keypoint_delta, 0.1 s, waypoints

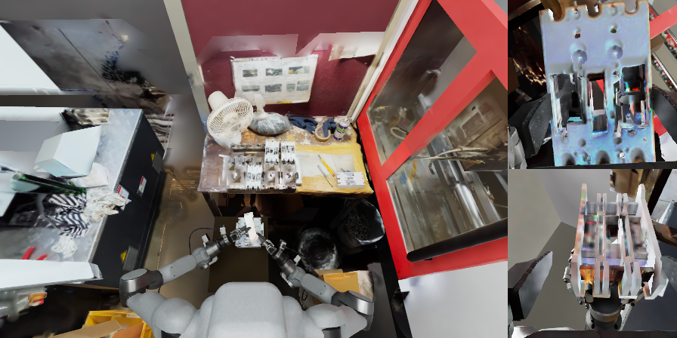R -4 1269 315, -70 -36 62, -7 89 44, 92. L -48 1256 357, 87 -16 46, 7 -90 -44, 74. Camera 1229, -2 87 49, 100 2 0

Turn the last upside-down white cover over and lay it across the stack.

R552487496484533517508519499 L501490500501548519503476481
